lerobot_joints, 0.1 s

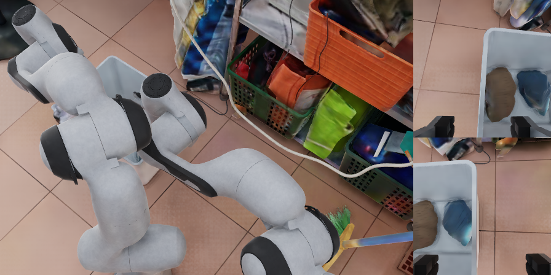R joints 37 41 39 -78 -32 116 124, 320 424 298, 12 9 -99, 3 -100 -9, 78. L joints 40 13 25 -111 -22 122 115, 297 778 302, 21 -7 -98, 9 -99 9, 50. Camera -110 -65 1457, 36 29 -88, 62 -78 0
{"right_j1.pos": 37.5, "right_j2.pos": 40.6, "right_j3.pos": 39.1, "right_j4.pos": -77.9, "right_j5.pos": -31.8, "right_j6.pos": 115.9, "right_j7.pos": 124.1, "right_grip.pos": 100, "left_j1.pos": 40.4, "left_j2.pos": 13.1, "left_j3.pos": 24.7, "left_j4.pos": -110.9, "left_j5.pos": -21.7, "left_j6.pos": 122.3, "left_j7.pos": 115.5, "left_grip.pos": 64}

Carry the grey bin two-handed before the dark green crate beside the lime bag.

{"right_j1.pos": 39.0, "right_j2.pos": 42.1, "right_j3.pos": 38.5, "right_j4.pos": -75.6, "right_j5.pos": -32.4, "right_j6.pos": 115.1, "right_j7.pos": 124.2, "right_grip.pos": 100, "left_j1.pos": 40.7, "left_j2.pos": 14.0, "left_j3.pos": 24.3, "left_j4.pos": -110.6, "left_j5.pos": -22.0, "left_j6.pos": 122.8, "left_j7.pos": 118.2, "left_grip.pos": 65}
